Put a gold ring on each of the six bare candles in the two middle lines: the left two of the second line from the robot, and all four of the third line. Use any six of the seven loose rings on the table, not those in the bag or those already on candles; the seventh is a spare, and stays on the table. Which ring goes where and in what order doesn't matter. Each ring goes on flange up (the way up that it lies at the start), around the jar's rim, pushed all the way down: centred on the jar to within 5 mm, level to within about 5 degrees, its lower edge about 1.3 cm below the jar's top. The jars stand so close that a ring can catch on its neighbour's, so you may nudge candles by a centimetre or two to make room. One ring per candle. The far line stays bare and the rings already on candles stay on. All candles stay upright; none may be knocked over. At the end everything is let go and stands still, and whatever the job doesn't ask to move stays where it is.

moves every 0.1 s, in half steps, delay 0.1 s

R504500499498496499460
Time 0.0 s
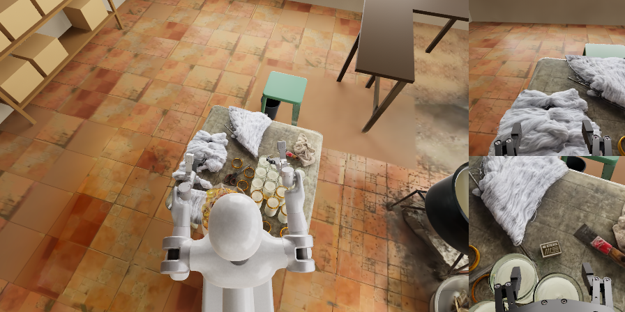C561 R557809421491561579599497514071e575796295 L444803422514525596599498486071e433800281

R506502500496492499460
R516502501493486496469
R521502501491482495488
R532498500488478492500
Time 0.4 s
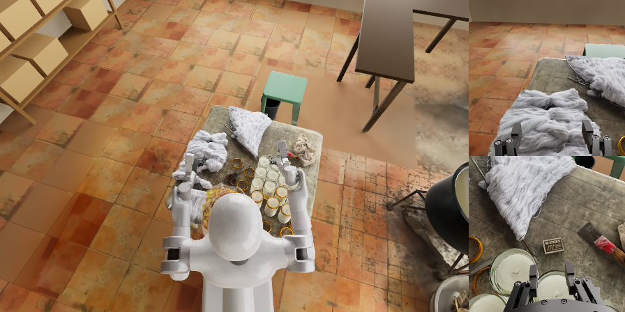C561 R558810421485564575598497522031e581793297 L444803422514525596599498486071e433800281

R535498497487472489500
R544492493485470487500e606420529
R549490491483472486500e600408529
R552484488482474486500
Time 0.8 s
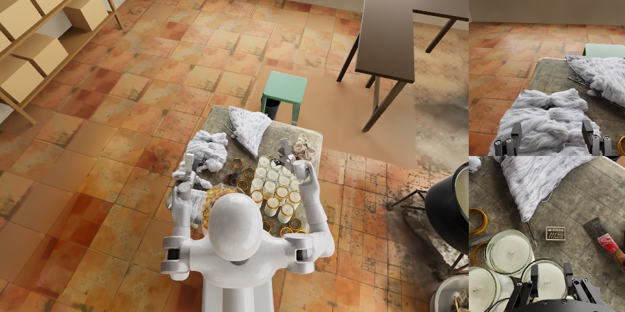C561 R562811418474573563591496542029e598782302 L444803422514525596599498486071e433800281

R549478485482474486500
R547472480482474484500
R548470476482474484500
R547466467482476484500
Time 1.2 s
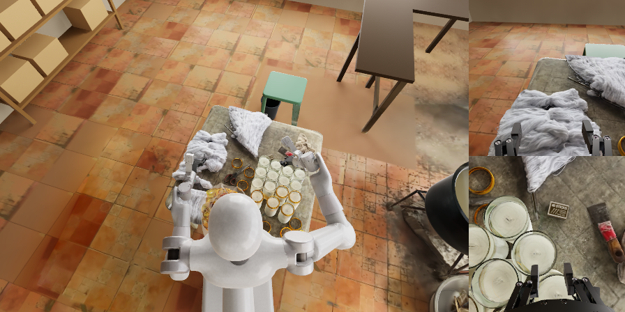C561 R569809413469584545579496561029e611764307 L444803422514525596599498486071e433800281

R548464463483478482500
R543462457482478479500
R541462452482480477500
R538464447484482478500
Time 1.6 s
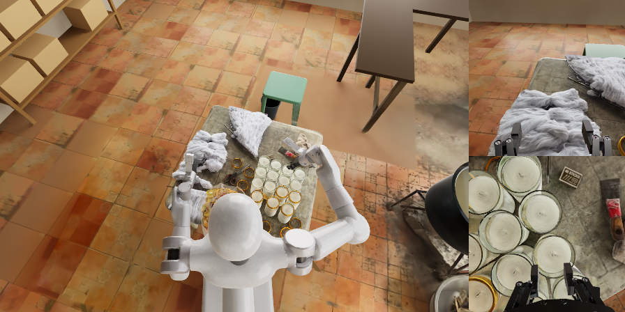C561 R577804403474593526567497574029e617749309 L444803422514525596599498486071e433800281

R534472442484482478500e519430494
R523480463490488484500e514444496
R522484465492490485500
R522494452489488482500
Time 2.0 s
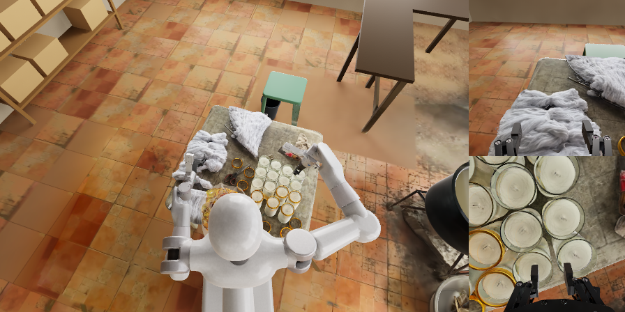C561 R582801392485598514558497581029e620738309 L444803422514525596599498486071e433800281

R514500465492492487500
R511508474492496491500
R511520472490494491500
R510516476492496491500
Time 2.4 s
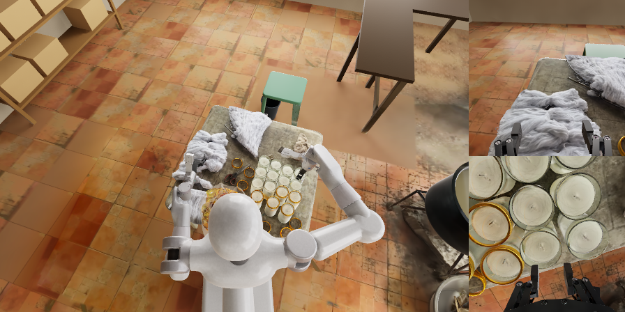C561 R585803385494600506553498585029e621735308 L444803422514525596599498486071e433800281

R504514487496498494500
R502518492497498495500
R502522492e498484506
R501520492497498497500e498480506
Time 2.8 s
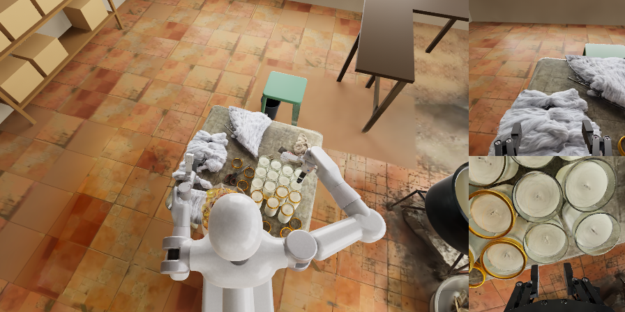C561 R586807381497600502552499586029e621733308 L444803422514525596599498486071e433800281

R504508499
R501502504
R500508500498498499500
R501512496e497484510
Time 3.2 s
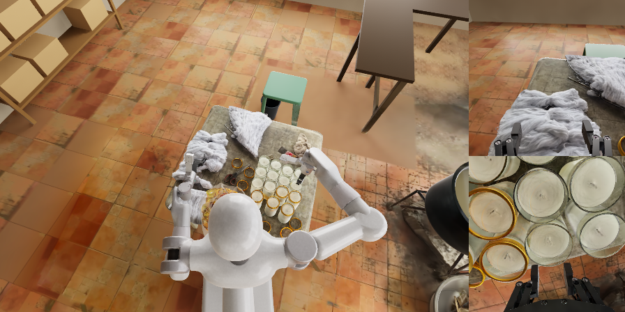C561 R587809381499600502551499586029e621731309 L444803422514525596599498486071e433800281

R499516496497500497500e497482510
R503504503
R498498506
hold
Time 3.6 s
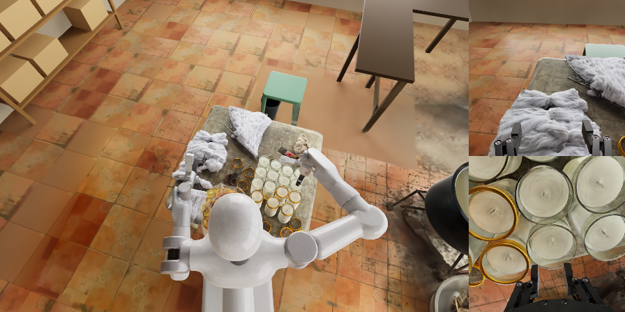C561 R587811380500600500551500586029e620729310 L444803422514525596599498486071e433800281

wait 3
R501512503
R499526502
R498544499
R498554499
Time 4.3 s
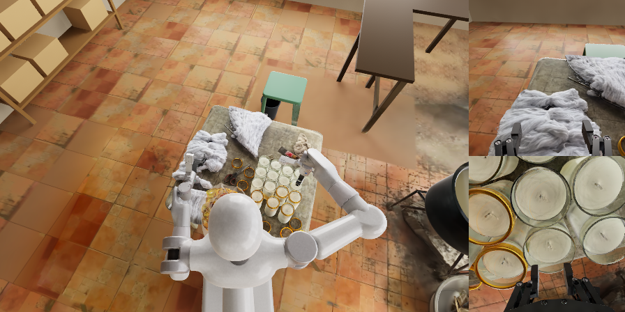C561 R587814381500600501551499586029e620730311 L444803422514525596599498486071e433800281

R498554499
R499548497e494506513
R499530497e495498509
R502518501
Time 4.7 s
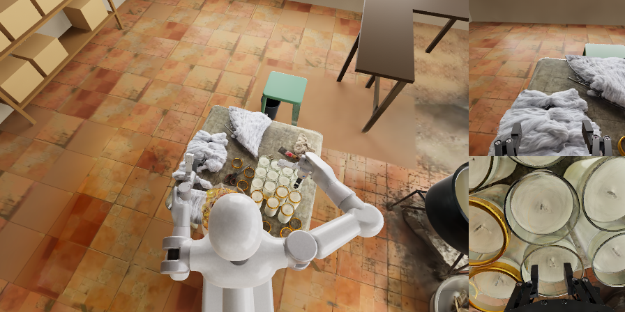C561 R586824381500600500551500586029e619733312 L444803422514525596599498486071e433800281

R499514504
R498512499500500500526
R499506497500500500526
R500502500500500500517
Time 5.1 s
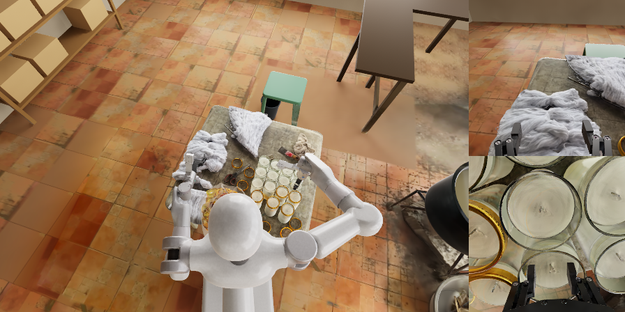C561 R586826381500600500551500586039e619733313 L444803422514525596599498486071e433800281

R500502500500498500512
R500502500500498500512
R500502500500500500512
R501498498500500500512
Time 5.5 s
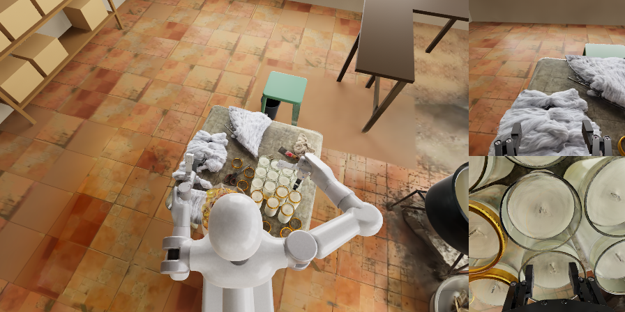C561 R586826381500600500551500586041e619733313 L444803422514525596599498486071e433800281

R501496498500500500512
R504494499500500500512
R511492499500500500512
R514494502500500500512
R517494506502500501512
R513494504502500501512
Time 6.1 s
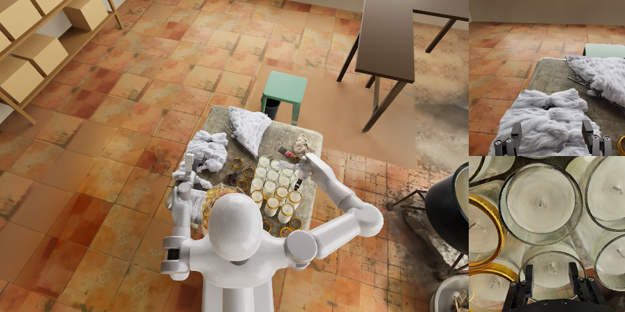C561 R588826380500600499550500586041e619733313 L444803422514525596599498486071e433800281

R511496504500502500512
R507498504500500500512
R505500504502500501512
R503502503502500501512
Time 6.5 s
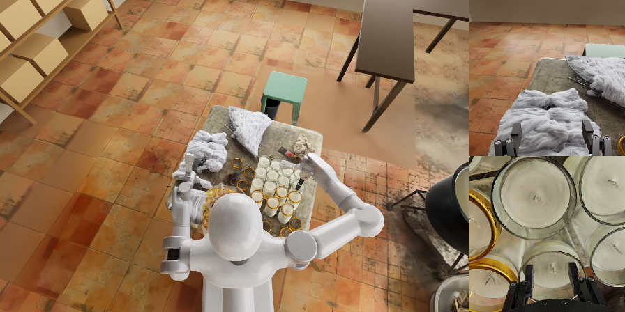C561 R590826381500600499551501586041e619733312 L444803422514525596599498486071e433800281

R501502503500500500512
R502502501500500500512
R502502501500500500486
R502502501501500498486e499490502
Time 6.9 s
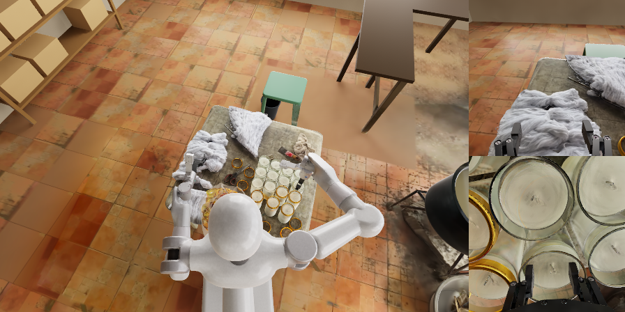C561 R590826381500600500551500586040e619733312 L444803422514525596599498486071e433800281

R503502499501500498489e499490502
R499496504
R497498501
R500500500
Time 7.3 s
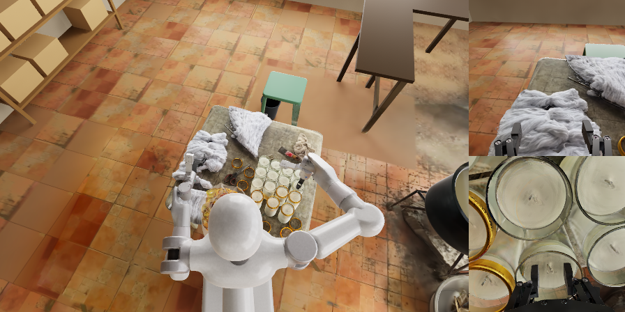C561 R590826381500600500551500586029e619732312 L444803422514525596599498486071e433800281

hold
hold
hold
hold
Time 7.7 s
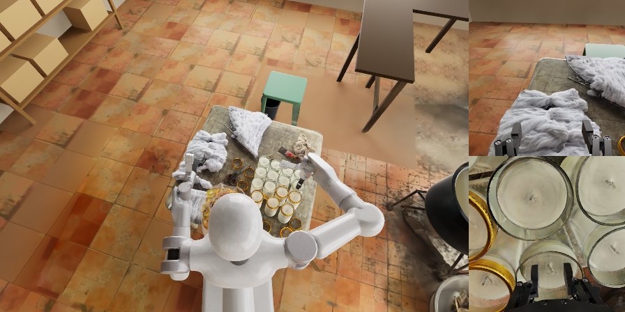C561 R590826381500600500550500586029e619732312 L444803422514525596599498486071e433800281

hold
hold
R499486502
R500474500
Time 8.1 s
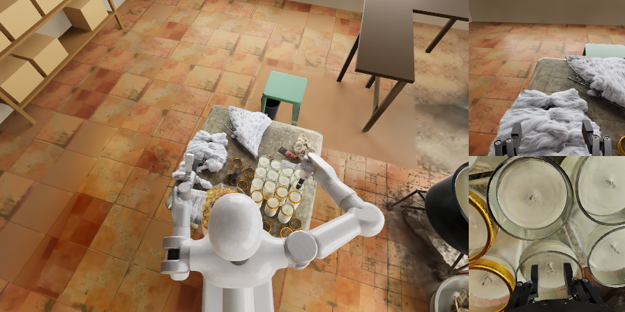C561 R590826381500600500551500586029e619731313 L444803422514525596599498486071e433800281

R493462502
R488458504
R466466514
R449478521
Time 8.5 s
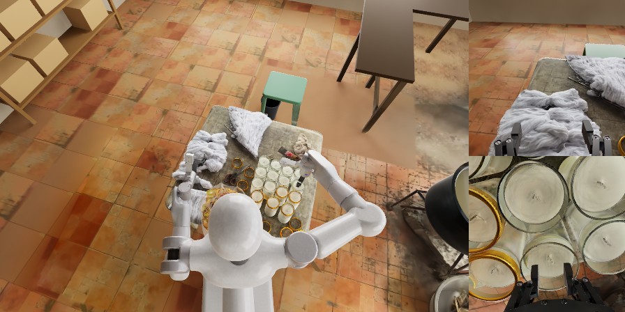C561 R588819382501600500551500586029e619729313 L444803422514525596599498486071e433800281

R431494524
R429504525
R451508514
R463518509
